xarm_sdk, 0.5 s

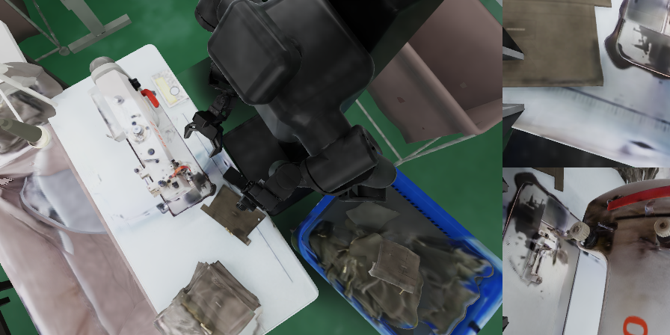R 256 -84 79, 82 29 -50, 34 -94 0, 106. L 204 154 22, 24 -14 -96, -92 -36 -18, 45. Camera 219 222 1050, -10 -15 -98, -84 54 0
right.set_servo_cartesian([256.0, -83.8, 79.3, 179.6, -60.1, 19.9])
right.set_gripper_position(849)
left.set_servo_cartesian([204.4, 154.1, 21.7, -169.6, -12.6, -71.1])
left.set_gripper_position(357)

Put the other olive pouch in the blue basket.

right.set_servo_cartesian([255.9, -83.8, 79.3, 179.6, -60.1, 20.0])
right.set_gripper_position(850)
left.set_servo_cartesian([205.6, 154.7, 20.8, -169.6, -12.7, -71.4])
left.set_gripper_position(0)
